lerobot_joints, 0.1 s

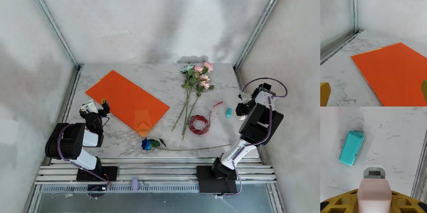R joints -32 106 77 -53 -7 -39, 321 -490 74, 18 3 -98, 11 -99 -1, 22. L joints 1 90 10 70 -18 -10, 353 353 124, 94 30 -16, 32 -94 13, 93. Camera -162 -8 967, 51 -1 -86, -1 -100 1
{"right_j1.pos": -31.8, "right_j2.pos": 105.9, "right_j3.pos": 76.6, "right_j4.pos": -52.8, "right_j5.pos": -7.3, "right_j6.pos": -39.3, "right_grip.pos": 24, "left_j1.pos": 0.7, "left_j2.pos": 89.7, "left_j3.pos": 10.1, "left_j4.pos": 70.3, "left_j5.pos": -18.3, "left_j6.pos": -9.7, "left_grip.pos": 100}

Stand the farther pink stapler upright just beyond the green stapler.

{"right_j1.pos": -26.6, "right_j2.pos": 111.4, "right_j3.pos": 84.9, "right_j4.pos": -55.2, "right_j5.pos": -4.0, "right_j6.pos": -24.5, "right_grip.pos": 0, "left_j1.pos": 0.7, "left_j2.pos": 89.7, "left_j3.pos": 10.1, "left_j4.pos": 70.3, "left_j5.pos": -18.3, "left_j6.pos": -9.7, "left_grip.pos": 100}
